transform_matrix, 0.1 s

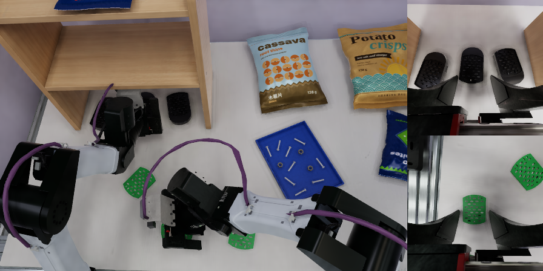R 166 123 19, -9 69 -72, 99 12 -1, 76. L 472 245 35, 87 0 -49, 1 -100 1, 83. Camera -14 -12 852, 46 9 -88, 4 -100 -8
right matrix: -0.080 0.993 -0.089 0.166 0.712 0.120 0.691 0.123 0.697 -0.008 -0.717 0.019; gripper: 0.076
left matrix: 0.488 0.012 0.873 0.472 0.016 -1.000 0.005 0.245 0.872 0.012 -0.488 0.035; gripper: 0.083

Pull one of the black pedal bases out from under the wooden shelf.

right matrix: -0.080 0.993 -0.086 0.167 0.708 0.117 0.696 0.129 0.701 -0.005 -0.713 0.020; gripper: 0.075
left matrix: 0.515 0.012 0.857 0.480 0.004 -1.000 0.012 0.252 0.857 -0.002 -0.515 0.021; gripper: 0.082
